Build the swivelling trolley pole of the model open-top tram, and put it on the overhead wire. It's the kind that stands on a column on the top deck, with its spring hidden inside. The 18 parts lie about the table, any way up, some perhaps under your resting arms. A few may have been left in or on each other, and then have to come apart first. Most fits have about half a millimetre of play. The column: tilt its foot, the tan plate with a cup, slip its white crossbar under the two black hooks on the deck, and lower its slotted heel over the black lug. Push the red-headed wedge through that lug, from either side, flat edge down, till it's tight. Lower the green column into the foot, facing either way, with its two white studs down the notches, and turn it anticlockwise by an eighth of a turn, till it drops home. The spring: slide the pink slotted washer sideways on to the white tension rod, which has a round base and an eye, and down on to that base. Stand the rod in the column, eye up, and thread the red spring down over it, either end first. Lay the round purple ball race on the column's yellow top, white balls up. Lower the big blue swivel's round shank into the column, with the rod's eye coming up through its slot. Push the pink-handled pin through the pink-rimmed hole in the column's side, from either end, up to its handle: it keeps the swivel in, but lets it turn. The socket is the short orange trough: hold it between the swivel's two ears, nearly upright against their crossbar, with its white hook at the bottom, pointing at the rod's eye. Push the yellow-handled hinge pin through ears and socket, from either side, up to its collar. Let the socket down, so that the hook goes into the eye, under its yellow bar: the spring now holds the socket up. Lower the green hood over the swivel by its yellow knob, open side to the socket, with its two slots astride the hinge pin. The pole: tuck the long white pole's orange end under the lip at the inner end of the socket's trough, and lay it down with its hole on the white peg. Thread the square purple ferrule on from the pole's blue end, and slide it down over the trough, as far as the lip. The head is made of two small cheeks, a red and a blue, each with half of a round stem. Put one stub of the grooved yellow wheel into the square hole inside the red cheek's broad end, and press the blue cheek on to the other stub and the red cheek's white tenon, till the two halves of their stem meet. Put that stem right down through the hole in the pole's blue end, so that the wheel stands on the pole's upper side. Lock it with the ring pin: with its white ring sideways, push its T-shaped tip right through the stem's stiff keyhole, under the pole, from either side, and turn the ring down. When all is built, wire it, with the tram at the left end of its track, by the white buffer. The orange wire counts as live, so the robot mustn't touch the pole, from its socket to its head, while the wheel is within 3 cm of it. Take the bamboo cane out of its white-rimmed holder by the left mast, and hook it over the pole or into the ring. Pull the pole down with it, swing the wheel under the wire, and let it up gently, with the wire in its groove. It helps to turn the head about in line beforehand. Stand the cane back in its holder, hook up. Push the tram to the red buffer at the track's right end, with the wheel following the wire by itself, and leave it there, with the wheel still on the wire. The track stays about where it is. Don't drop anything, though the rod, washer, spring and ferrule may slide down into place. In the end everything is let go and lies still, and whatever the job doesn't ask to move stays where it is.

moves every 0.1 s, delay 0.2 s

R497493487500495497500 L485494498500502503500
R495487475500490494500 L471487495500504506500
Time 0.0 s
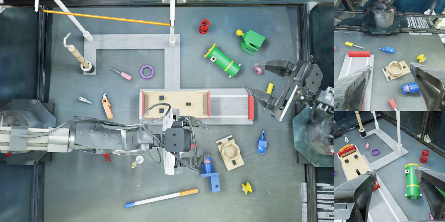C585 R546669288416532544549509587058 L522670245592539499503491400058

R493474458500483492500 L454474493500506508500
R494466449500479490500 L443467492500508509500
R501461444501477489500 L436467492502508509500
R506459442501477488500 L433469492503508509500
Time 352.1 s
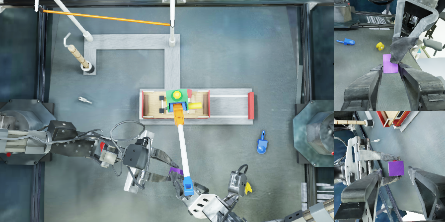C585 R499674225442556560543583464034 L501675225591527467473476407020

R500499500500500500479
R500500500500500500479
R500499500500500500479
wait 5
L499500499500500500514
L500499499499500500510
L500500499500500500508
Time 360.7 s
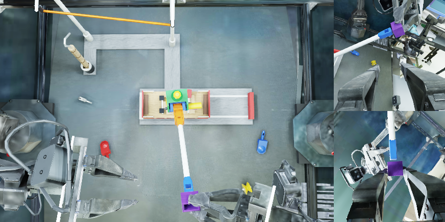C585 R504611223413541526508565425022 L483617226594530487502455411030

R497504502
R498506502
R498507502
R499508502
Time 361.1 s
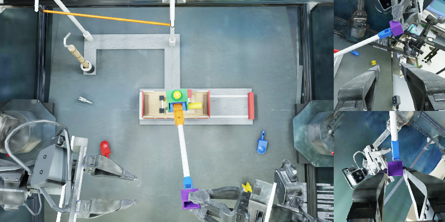C585 R504611224413542526508564424022 L483617226594530487502455411030

R499507503
R500507504
R500505503
R500505504
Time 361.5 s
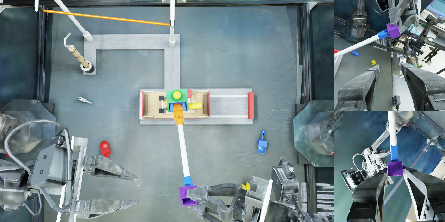C585 R503613225413542526508565424022 L483617226594530487502455411030

R500506503
R500506503
R500505502
R500503501
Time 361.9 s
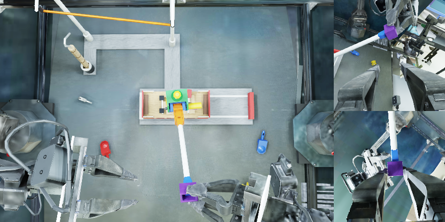C585 R503614226413542526508564424022 L483617226594530487502455411030

R500502500
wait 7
R500505504
R499510508
R499512511
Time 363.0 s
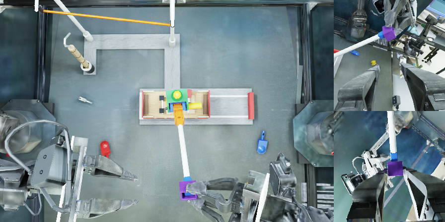C585 R503615227413542526508564424022 L483617226594530487502455411030

R499512512
R499512511
R499513511
R499516513
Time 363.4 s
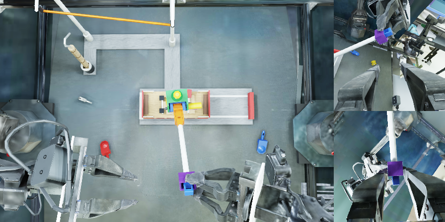C585 R503619230413542526508564424022 L483617226594530487502455411030

R499519516
R499521518
R499521518
R499522519
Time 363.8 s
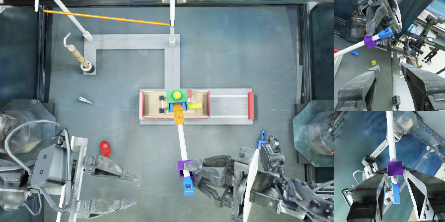C585 R503625235413542526508564424022 L483617226594530487502455411030

R498522518
R498522518
R499522517
R499514512
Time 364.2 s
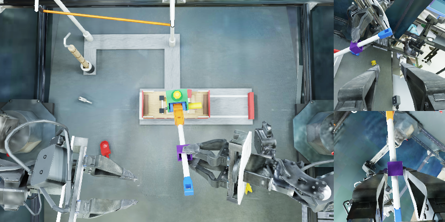C585 R503633242413542526508564424022 L483617226594530487502455411030

R499512510
R499512510
R499513510
R499509508
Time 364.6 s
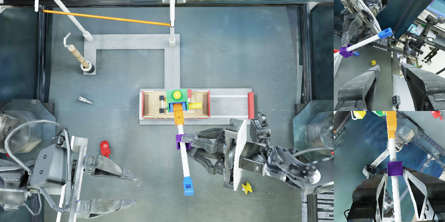C585 R502638246413542526508564424022 L483617226594530487502455411030

R499508506
R499508504
R499508504
R499508505
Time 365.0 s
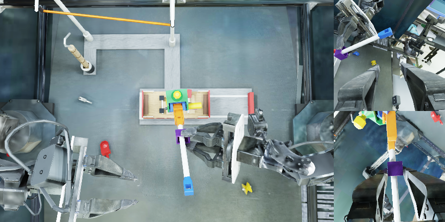C585 R502642249413542526508564424022 L483617226594530487502455411030

R499509505
R499510505499500500490
R499508504
R499505502
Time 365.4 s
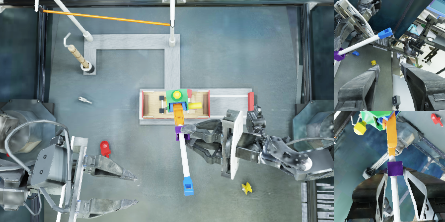C585 R502644250413542526508564423022 L483617226594530487502455411030

R499503500
R499503500
R499503500
R499503500
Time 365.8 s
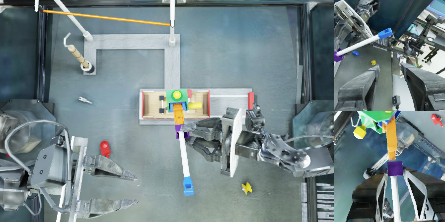C585 R502644251413541526507563423022 L483617226594530487502455411030

R499502500
R499502500
R499502500
hold
hold
